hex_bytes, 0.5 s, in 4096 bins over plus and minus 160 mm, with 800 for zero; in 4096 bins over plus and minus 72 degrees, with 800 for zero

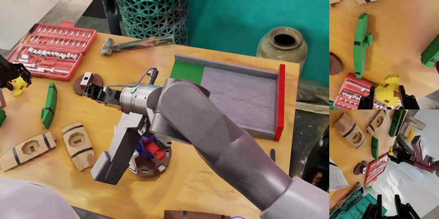R -179 493 435, -66 48 57, -64 -76 -10, 24. L -454 641 627, 4 96 29, -96 12 -27, 45. Camera 725, -6 78 62, 100 8 0

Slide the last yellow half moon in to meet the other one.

9528AE9FE7BF7BE5DAAA4CB54BC4E4AC16799F8FFF
